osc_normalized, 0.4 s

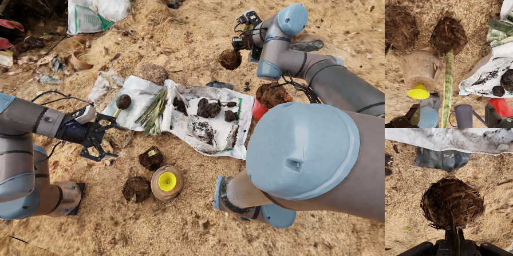R 664 -350 272, 59 25 -77, -7 96 27, 11. L 195 94 273, -8 -74 -67, 99 -14 3, 88. Camera 46 -163 788, 38 2 -93, 2 -100 -1

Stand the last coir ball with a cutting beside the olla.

[-0.001, 0.001, -0.002, 0.000, 0.000, 0.000, 1.00, 0.000, 0.000, 0.000, 0.000, 0.000, 0.000, -1.00]
